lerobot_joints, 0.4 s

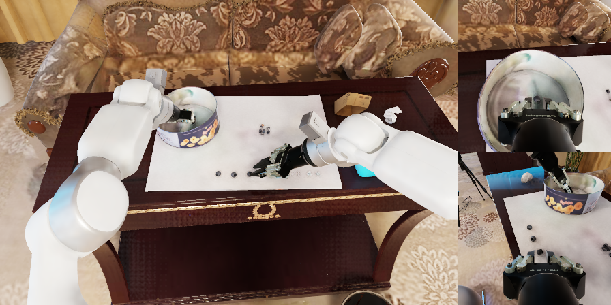R joints 31 52 -77 72 73 -24 -36, 654 -39 35, 28 66 -69, 92 -39 0, 24. L joints -34 -82 113 -23 -137 38 17, 860 132 28, 56 -33 -76, -31 -93 18, 24. Camera 86 58 765, 66 -3 -75, -5 -100 0
{"right_j1.pos": 31.3, "right_j2.pos": 52.1, "right_j3.pos": -76.7, "right_j4.pos": 72.4, "right_j5.pos": 72.8, "right_j6.pos": -23.8, "right_j7.pos": -35.7, "right_grip.pos": 23, "left_j1.pos": -33.7, "left_j2.pos": -81.7, "left_j3.pos": 113.0, "left_j4.pos": -23.2, "left_j5.pos": -137.3, "left_j6.pos": 38.2, "left_j7.pos": 17.4, "left_grip.pos": 23}

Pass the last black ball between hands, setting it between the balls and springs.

{"right_j1.pos": 33.2, "right_j2.pos": 52.2, "right_j3.pos": -78.9, "right_j4.pos": 72.5, "right_j5.pos": 74.6, "right_j6.pos": -23.0, "right_j7.pos": -35.7, "right_grip.pos": 23, "left_j1.pos": -32.4, "left_j2.pos": -82.8, "left_j3.pos": 113.3, "left_j4.pos": -20.4, "left_j5.pos": -136.9, "left_j6.pos": 39.3, "left_j7.pos": 18.4, "left_grip.pos": 0}
